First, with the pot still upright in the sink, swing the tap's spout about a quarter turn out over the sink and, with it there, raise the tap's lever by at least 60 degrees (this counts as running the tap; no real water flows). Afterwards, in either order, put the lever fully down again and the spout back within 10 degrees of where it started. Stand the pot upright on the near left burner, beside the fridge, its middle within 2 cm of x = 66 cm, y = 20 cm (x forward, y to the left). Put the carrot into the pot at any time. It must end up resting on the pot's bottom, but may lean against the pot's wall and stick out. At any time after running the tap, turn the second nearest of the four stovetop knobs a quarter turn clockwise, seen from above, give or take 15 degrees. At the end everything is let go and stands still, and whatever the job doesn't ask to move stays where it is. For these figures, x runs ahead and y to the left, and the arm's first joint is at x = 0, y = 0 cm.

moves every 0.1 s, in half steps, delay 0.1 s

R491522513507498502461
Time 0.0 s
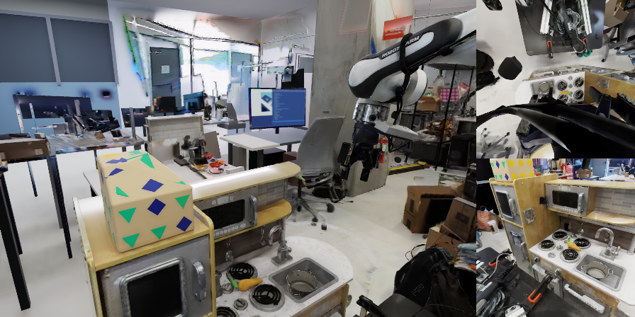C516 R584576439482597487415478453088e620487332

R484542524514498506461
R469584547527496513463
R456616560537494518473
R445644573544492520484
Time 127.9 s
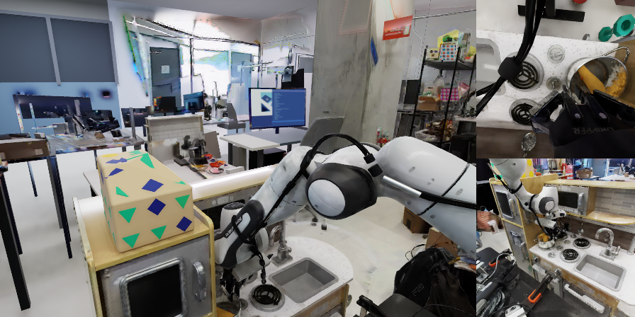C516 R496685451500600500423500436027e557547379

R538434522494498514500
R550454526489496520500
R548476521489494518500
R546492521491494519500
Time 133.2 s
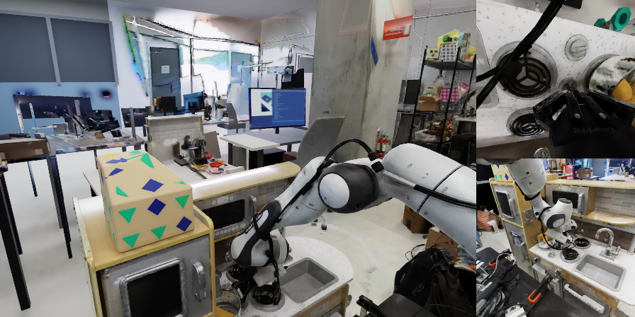C516 R504698459478598496426481436008e568557392

R499508504505560496492
R499508504505562494492
R500508506505562494492
R500508506503562495492
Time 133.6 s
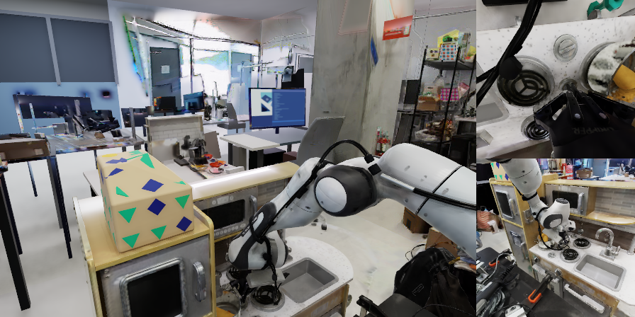C516 R503698459480598501410482461008e564556388

R500508506501562496492
R502508506501562496492
R502508506501562496492
R502508506499562496492
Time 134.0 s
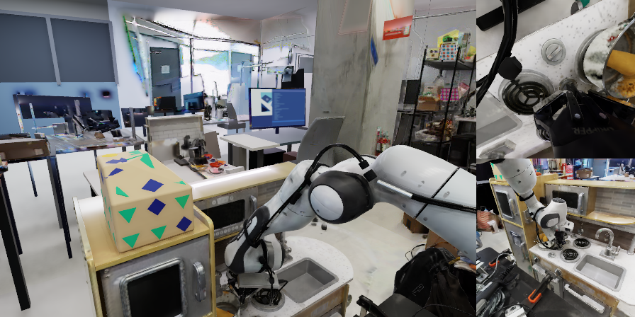C516 R503698459482598504403483485008e560556385

R504508507497562497492
R504508507495562497492
R504508507493562498492
R506508506493562498492
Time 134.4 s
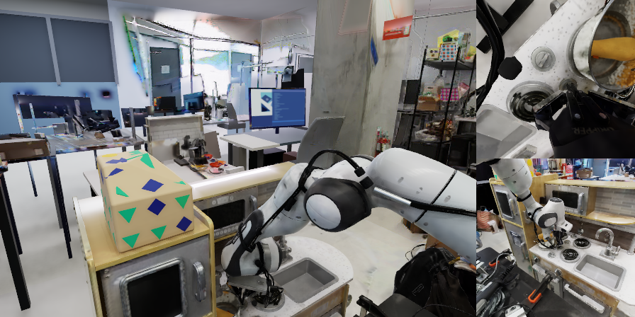C516 R503698459484598507402483513008e556557381

R506508506491562499492
R506508506489562499492
R508508506488562502492
R508508506488562502492
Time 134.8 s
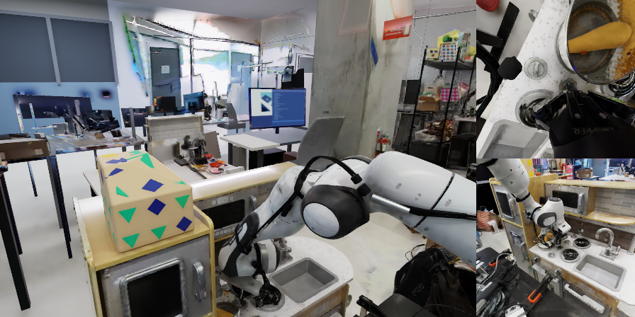C516 R502698459485599508410483540008e554558379

R508508506488560502492
R510508505490552501492
R510508505492542500492
R509510503494530500492
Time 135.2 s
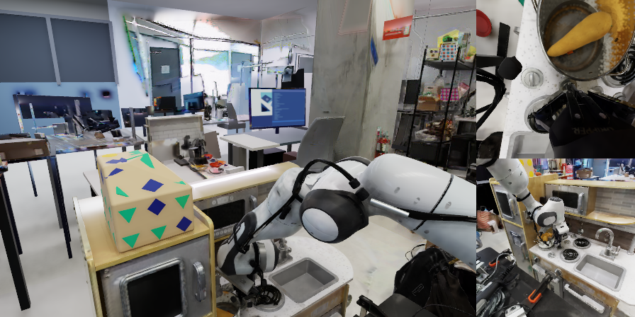C516 R502698459485599507423484562008e553558378

R511510503495520497492
R511510503495514497492
R511510503497510497492
R511510503497508497492
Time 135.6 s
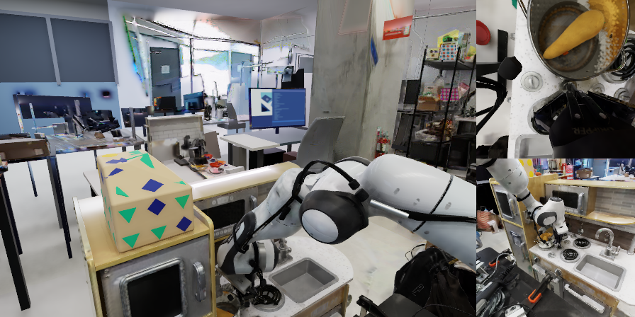C516 R502698459485599507428484567008e553559377

R511510503497508497492
R511510503497506497492
R511510503497506497492
R511510503499506496492
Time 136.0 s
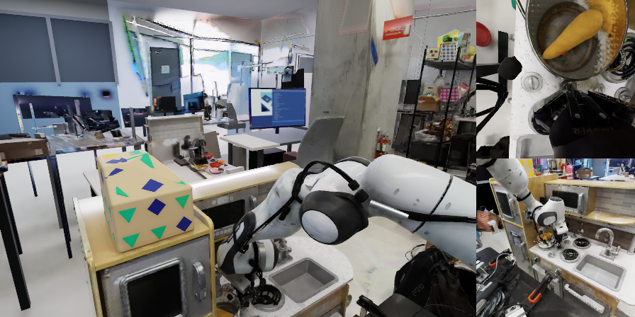C516 R502698459485599507429484568008e553559377

R511510503
R511510503
R511510503
R511510503
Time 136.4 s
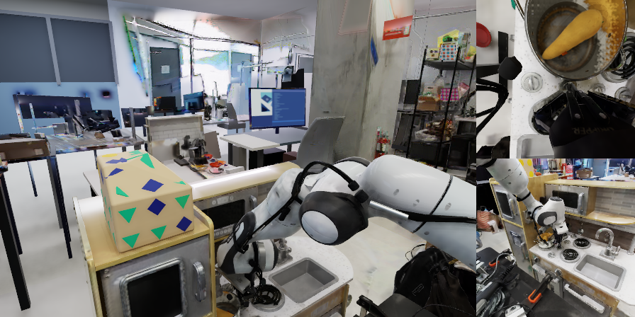C516 R502698459485599507429485569008e552559377

R511510503
R507504502499504498514
R504500501499504498513
R504500501499504498513
R504498501499504498510
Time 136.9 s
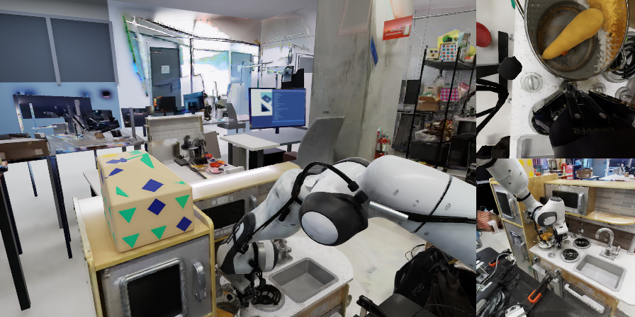C516 R502698460485599507429485569016e552559377

R508480498
R509464495
R512446492497504499523
R517432486496502499523
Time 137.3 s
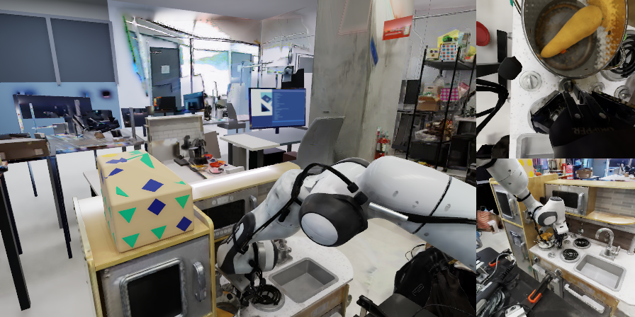C516 R502698461486599508429484569023e552559377

R530410476496502499520
R548396464493502498510
R564384451493502498540
R576376441493500498540
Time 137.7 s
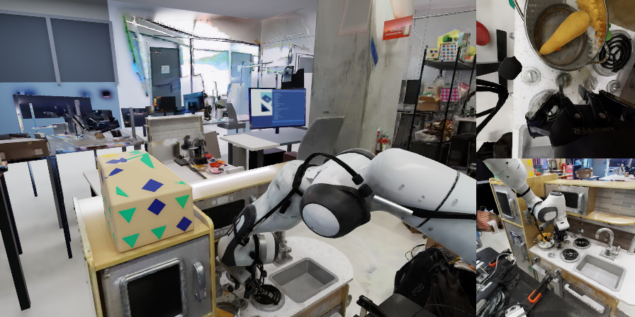C516 R504690462486599509430483570045e553552376

R586374432493498498540
R590372426494498500535
R582386426494498500526
R573402431494496502517
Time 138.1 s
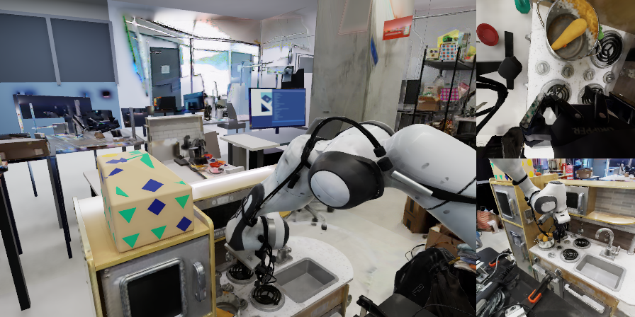C516 R513676459487599509431485571077e556538373

R553430440496496501507
R537452451
R526470461
R519478467
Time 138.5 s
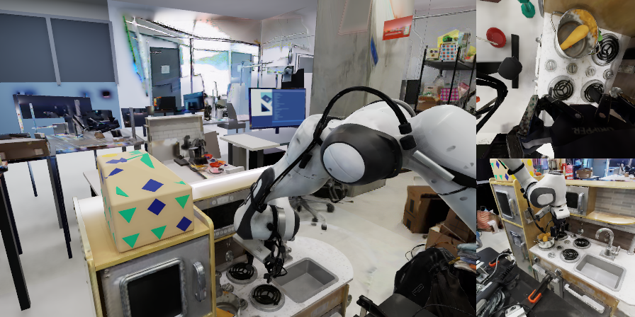C516 R518668455486599507431485571088e560528370

R516480472
R516480476
R514480479
R513484481
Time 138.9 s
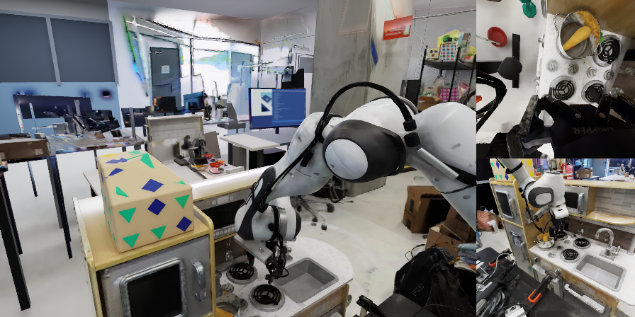C516 R519667453486599507431485570088e560526369

R510490486
R506498492
R501504497
R499506503
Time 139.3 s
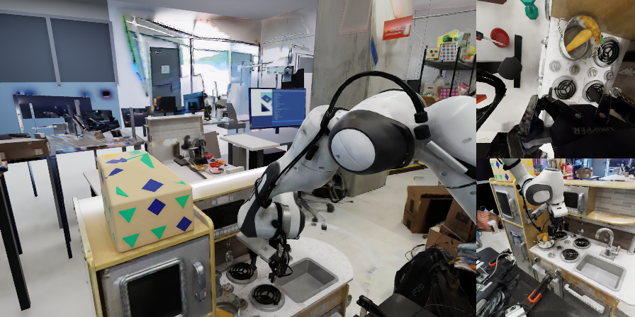C516 R521664451486599506430485570088e562523367

R495508504
R495506506
R495506506
R498506507
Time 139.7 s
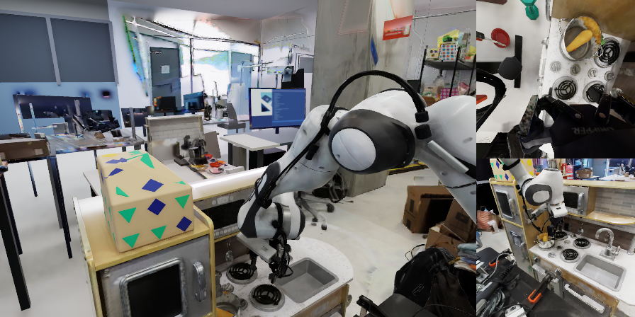C516 R521665450486599506430486570088e562522367

R498506507
R498506507
R498506507
R498506507
R498504507
R498502507
R497500505
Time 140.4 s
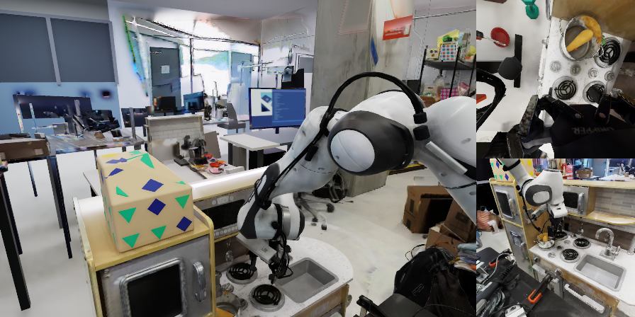C516 R521665451486599506430486570088e562523368

hold
hold
hold
hold
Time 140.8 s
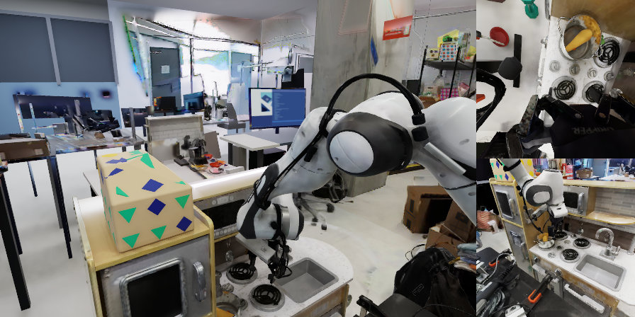C516 R520665451486599507430485569088e561523368

hold
hold
hold
hold
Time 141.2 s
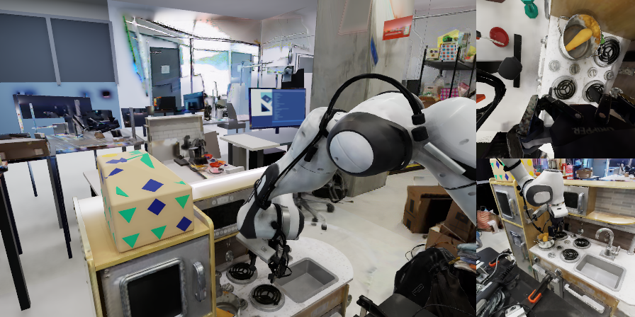C516 R520665451486599507430485570088e561523368

done
